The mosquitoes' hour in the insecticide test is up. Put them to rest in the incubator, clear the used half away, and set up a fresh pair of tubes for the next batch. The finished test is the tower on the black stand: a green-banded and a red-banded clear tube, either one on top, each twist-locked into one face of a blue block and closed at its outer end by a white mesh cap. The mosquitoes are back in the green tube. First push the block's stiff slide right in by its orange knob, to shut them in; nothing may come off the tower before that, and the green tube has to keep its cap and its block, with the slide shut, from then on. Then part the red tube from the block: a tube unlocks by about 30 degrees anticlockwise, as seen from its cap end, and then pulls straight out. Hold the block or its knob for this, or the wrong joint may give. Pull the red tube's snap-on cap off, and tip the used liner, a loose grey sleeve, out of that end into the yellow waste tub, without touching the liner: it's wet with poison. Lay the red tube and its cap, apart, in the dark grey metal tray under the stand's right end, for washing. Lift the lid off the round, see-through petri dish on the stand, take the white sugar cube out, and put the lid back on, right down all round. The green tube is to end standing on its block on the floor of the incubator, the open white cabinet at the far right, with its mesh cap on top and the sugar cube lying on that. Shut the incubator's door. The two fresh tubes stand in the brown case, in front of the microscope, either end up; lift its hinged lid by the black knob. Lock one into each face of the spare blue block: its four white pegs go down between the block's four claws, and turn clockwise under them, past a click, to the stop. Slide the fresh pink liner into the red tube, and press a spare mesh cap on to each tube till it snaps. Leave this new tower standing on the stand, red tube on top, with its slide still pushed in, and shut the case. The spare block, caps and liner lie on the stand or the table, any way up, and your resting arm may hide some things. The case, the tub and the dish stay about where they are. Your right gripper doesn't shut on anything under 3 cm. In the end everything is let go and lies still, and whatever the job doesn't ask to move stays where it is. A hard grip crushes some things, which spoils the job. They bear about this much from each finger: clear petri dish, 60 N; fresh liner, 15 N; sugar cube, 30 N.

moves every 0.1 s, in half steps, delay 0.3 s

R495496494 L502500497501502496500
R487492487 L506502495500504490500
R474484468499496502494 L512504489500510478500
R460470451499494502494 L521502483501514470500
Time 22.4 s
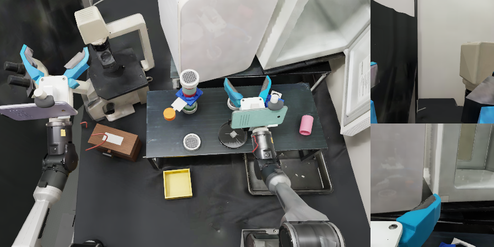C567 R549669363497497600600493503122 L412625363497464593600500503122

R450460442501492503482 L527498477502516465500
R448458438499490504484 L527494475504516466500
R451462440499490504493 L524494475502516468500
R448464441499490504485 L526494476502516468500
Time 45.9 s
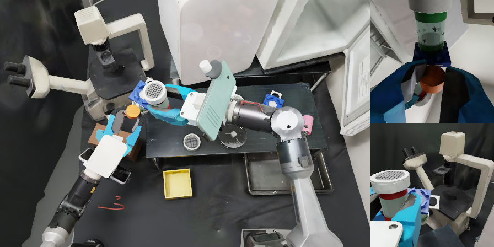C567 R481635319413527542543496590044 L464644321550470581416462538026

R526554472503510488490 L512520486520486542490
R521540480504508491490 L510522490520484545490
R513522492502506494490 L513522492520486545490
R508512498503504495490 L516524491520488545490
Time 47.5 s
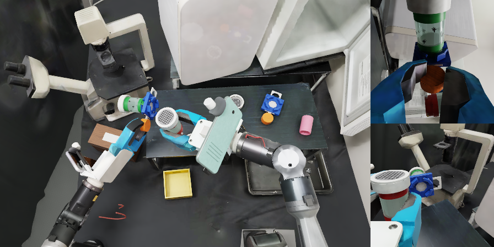C567 R486646312419533549549490587043 L470658319553479583483402486026

L507518500520492545490
L508514498523492545490
L509510497522494546490
L509506497522494546490
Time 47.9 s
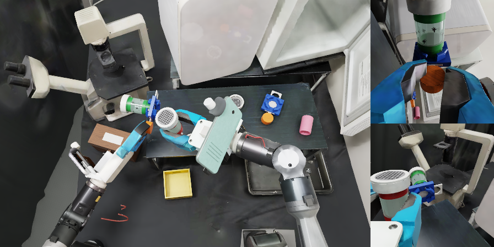C567 R486646312419533549548490587043 L471663319553484583506403478026

L507504497520494545490
L507502497519496547490
L506500499519496547490
L506500499518496548490
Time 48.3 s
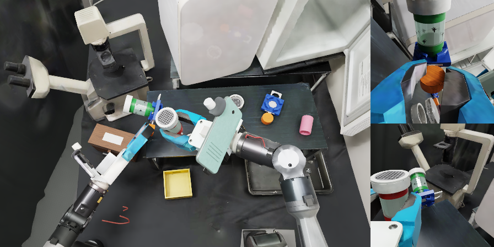C567 R486646312419533549548490587043 L472667319554490583532411469026

L508502498517498550490
L506500499515498549490
L503500499513500548490
L501498498513500548490
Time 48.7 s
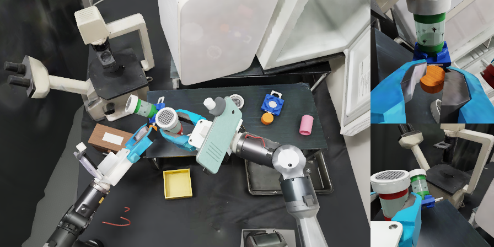C567 R486646312419533549548490587043 L472670319555498584555425463026

L499498497512500549490
L501498496515502553490
L497498498513502552490
L496498499513504552490
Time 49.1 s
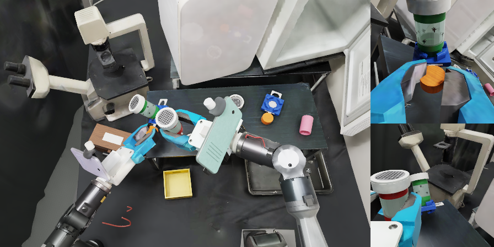C567 R486646312419533549548490587043 L472673319554509584572443459026

L493498500512504554490
L493500500511506556490
L490508500509506554490
L489512502507508553490
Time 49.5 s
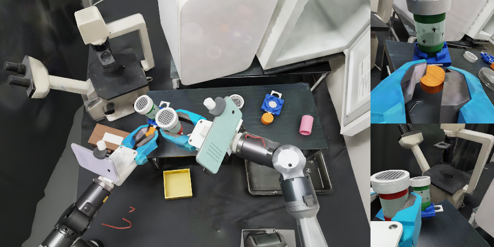C567 R486646312419533549548490587043 L472674319552519583583466456026

L492520502505506542490
L496520499505506532490
L497518501505504525490
L496512502505504521490
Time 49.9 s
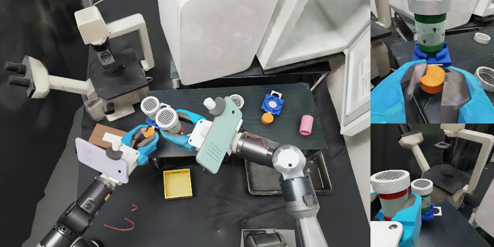C567 R486646312419533549548490587043 L471676319549530582587491451026

L496510502504504515490
L497512501503502509490
L497516501503502509490
L497516501
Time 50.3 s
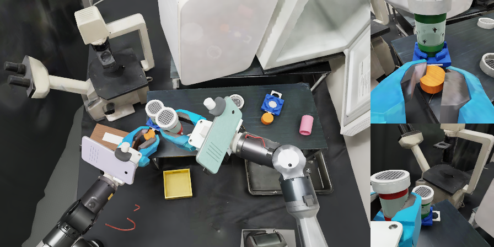C567 R486646312419533549548490587043 L470679319548534581586500449026

L499506502504502505490
L501498503504502505490
L501494503
L499494502
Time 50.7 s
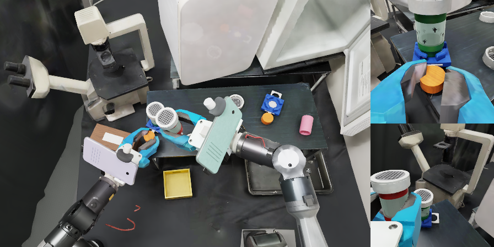C567 R486646312419533549548490587043 L470682319548535581586500449026

L498494503
L498494503
L498494503
L499494502
L499494502
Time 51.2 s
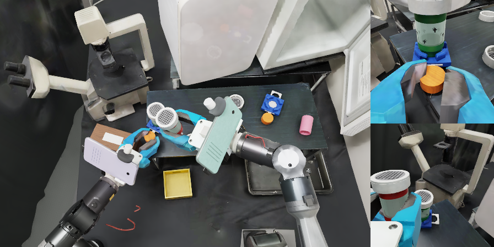C567 R486646312419533549548490587043 L470682319548535581586501449026

L499494502
hold
hold
hold
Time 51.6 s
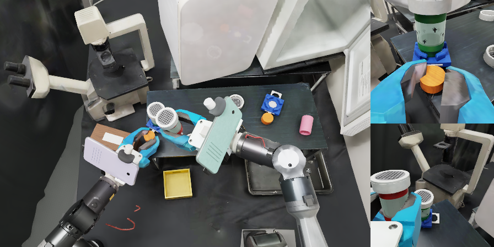C567 R486646312419533549548490587043 L470681319548535581586503448026

hold
hold
hold
hold
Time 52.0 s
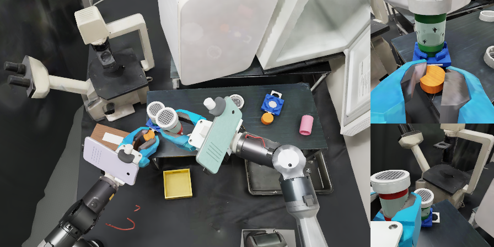C567 R486646312419533549548490587043 L470681319547535581586504448026

L501506498498500496490
L500510500497500493490
L500514500496500495490
L500520500
L497518501
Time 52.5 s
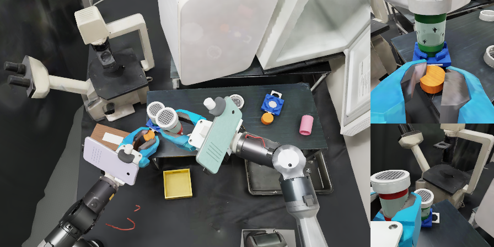C567 R486646312419533549548490587043 L470682319548535581585503448026

L497512501
L497510501
L497510501
L497510501
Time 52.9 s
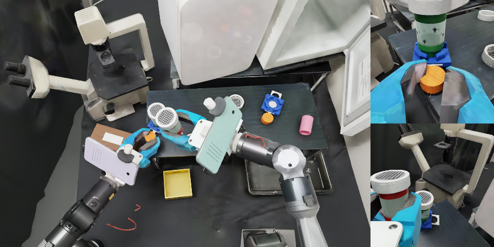C567 R486646312419533549548490587043 L471683319549535580585501448026

L497510501
L497510501
L497508501
L497508498
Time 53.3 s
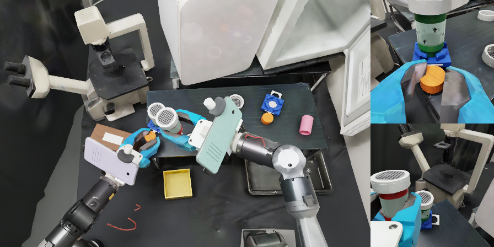C567 R486646312419533549548490587043 L471683319549535580585501448026

L497508498
L498508499
L498508499
L498506499
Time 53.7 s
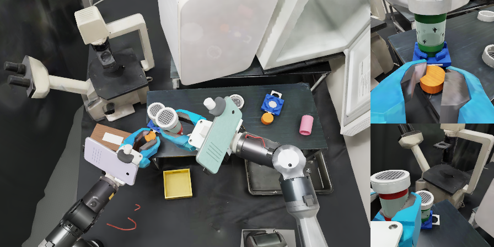C567 R486646312419533549548490587043 L471683319549534580585500448026

L497506498
L496506499
L497506501
L498506499
L498506499
L498506499
L498506499
L498506499
L498504499
R499508497 L497504501499498502524
R499516494498502499490 L497504501499498502524
R496538488498502496490 L493498493499498502519
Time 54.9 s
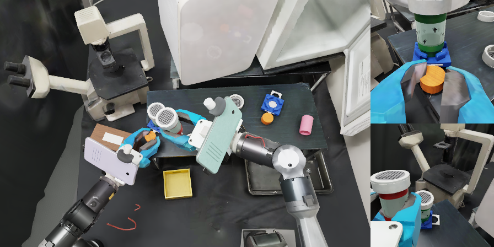C567 R486646312419533549548490587043 L471683319549534580585500448026

R494554484498504496490 L495488487
R493572481497504493490 L489474473
R495580479497504493490 L483464464
R497566483499504494490 L486464464
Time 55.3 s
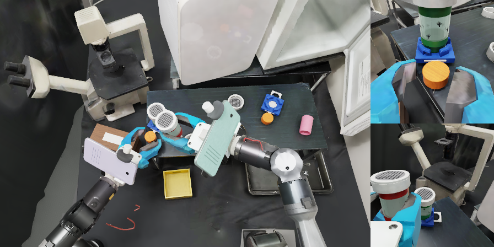C567 R485651310420534549549490587043 L469685318547536581586501450048

R496560485499504494490 L485458458501502496500
R494556484498504496490 L480450450499500494500
R495542487 L482434442495502494500
R496530492 L483428436488502492500
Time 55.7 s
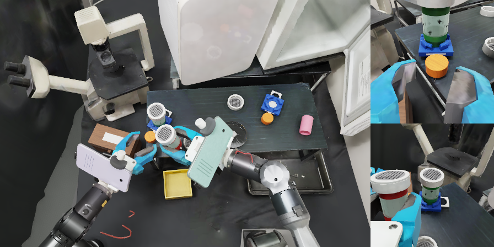C567 R485666306423540550550489586043 L464682312546538580586500450048

R498512496500502500490 L491436446488504492500
R497502498 L507436444483506489510
R497496498 L517430444480508487510
L517436454482506488505
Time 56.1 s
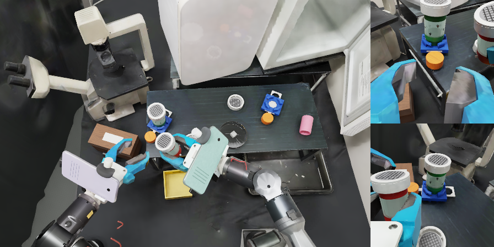C567 R484671305424541551551489585043 L461673302548542577586494450051

L536438469482508488515
L545450484481508489515
L549454492481508489507
L538464494485506490500
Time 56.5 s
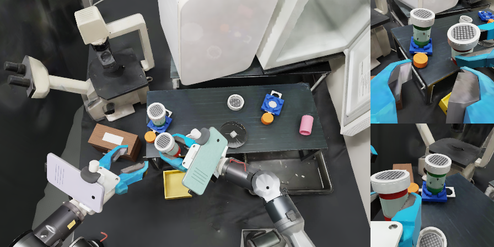C567 R484671305424541551551489585043 L463663295553545572584485448065

L534470499488504492500
L533476505490504493500
L530476509492502494500
L529478507493502493500
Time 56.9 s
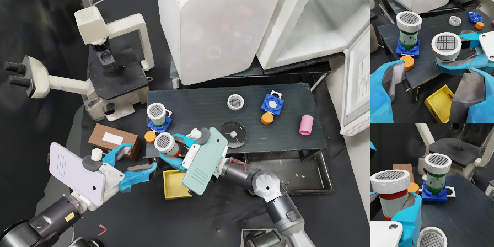C567 R484671305424541551551489585043 L469659294557550566582477447072

L524480507493502493500
L521482505495502494500
L521480505496502492500
L522480507496502495500
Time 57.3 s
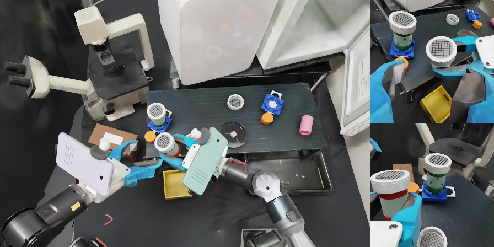C567 R484671305424541551551489585043 L473658296557553562581473448072

L520482509496502495500
L515484506
L511486502
L509486501
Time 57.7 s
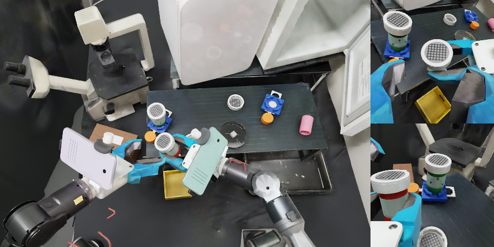C567 R484671305424541551551489585043 L476657297558555560580471448072

L507484500
L506484502
L506484502
L506488502
L504494501
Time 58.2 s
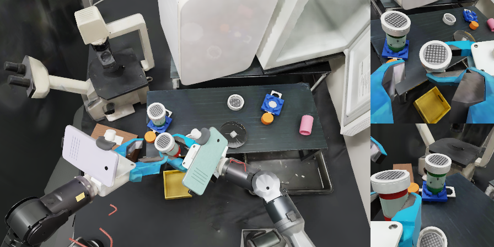C567 R484671305424541551551489585043 L476657297559555560580470448072

L502496501
hold
hold
hold
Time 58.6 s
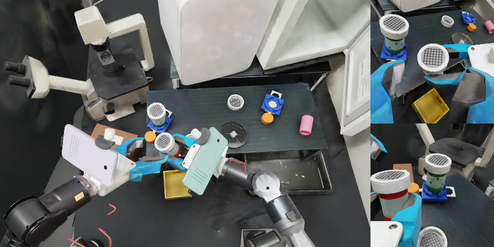C567 R484671305424541551551489585043 L477656298560554560580469448072

hold
L505504506
L512508511
L519514518
L522518525
L518518520
L515520517
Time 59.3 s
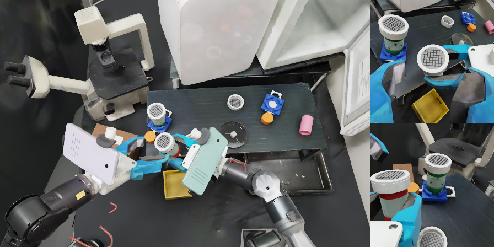C567 R484671305424541551551489585043 L478656299560554559579469448072

L513518516
L512516515497500501500
L512516515
L510516514
